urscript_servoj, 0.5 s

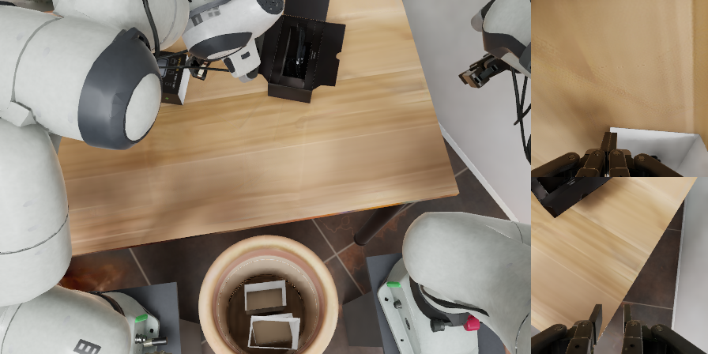R joints -18 -32 -8 -164 16 139 -70, 352 -415 216, 24 17 -96, 56 -83 0, 26. L joints -26 34 -4 -113 48 132 37, 555 105 26, 20 48 -86, -96 27 -8, 3. Camera -59 15 1013, 31 -4 -95, -13 -99 0
servoj([-0.3182, -0.5654, -0.1322, -2.8663, 0.2730, 2.4322, -1.2272]) # right
rq_move(180) # right
servoj([-0.4539, 0.6014, -0.0679, -1.9641, 0.8422, 2.2954, 0.6538]) # left
rq_move(247) # left

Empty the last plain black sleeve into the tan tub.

rq_move(178) # right
servoj([-0.4456, 0.5393, -0.0837, -1.9846, 0.8152, 2.2644, 0.6928]) # left
rq_move(255) # left
